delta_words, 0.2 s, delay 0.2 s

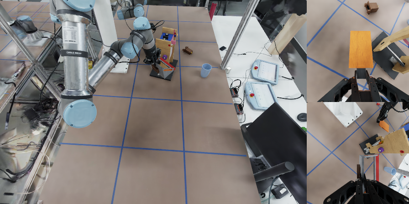R 11 691 796, 22 95 20, 72 -30 62, 7. L -54 883 1244, 19 98 -6, 45 -14 -88, 30. Camera 1008, 0 82 58, 100 0 0

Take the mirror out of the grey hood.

R right 0 close 7 L right 106 down 57 away 77 tipaway 9 ccw 25 close 30
